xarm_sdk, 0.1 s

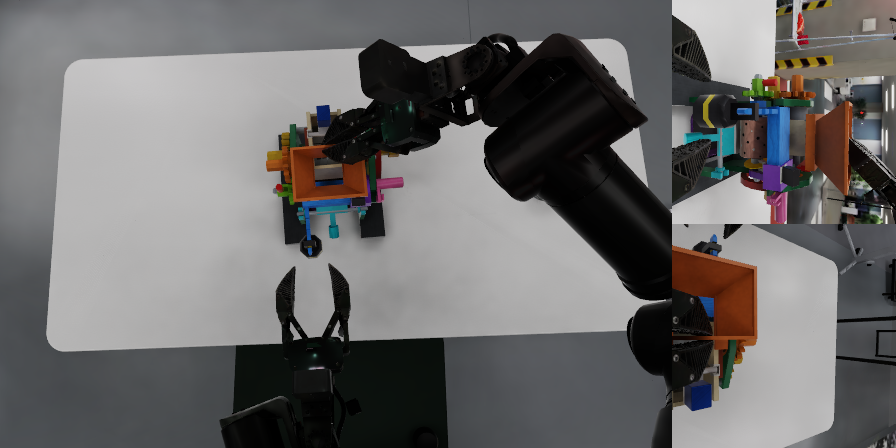R 499 1 254, -3 71 -71, 100 5 0, 4. L 335 37 137, 96 5 -26, 5 -100 0, 55. Camera 284 -8 867, 17 1 -99, -3 -100 -1
right.set_servo_cartesian([499.3, 1.1, 253.6, 179.6, -45.1, 93.4])
right.set_gripper_position(32)
left.set_servo_cartesian([335.5, 37.1, 136.5, 179.1, -74.9, 3.8])
left.set_gripper_position(491)

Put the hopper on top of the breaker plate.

right.set_servo_cartesian([503.7, 1.7, 253.6, 179.6, -45.1, 93.6])
right.set_gripper_position(0)
left.set_servo_cartesian([335.3, 37.1, 136.3, 179.2, -75.0, 3.7])
left.set_gripper_position(492)
